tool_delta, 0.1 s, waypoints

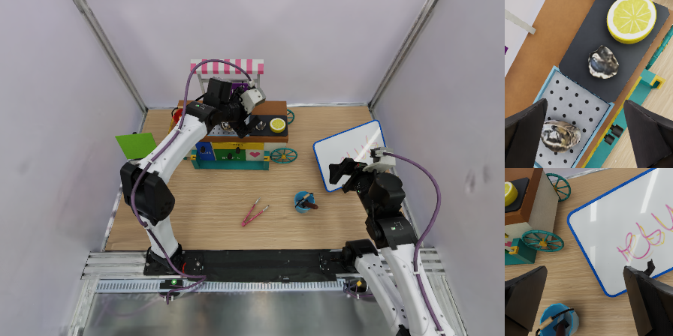R 283 638 372, -8 24 97, 96 27 1, 87. L -35 621 567, 61 59 53, 48 26 -84, 83. Camera 863, -2 86 51, 100 2 0

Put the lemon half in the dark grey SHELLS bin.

R500500500 L527522533488508488501
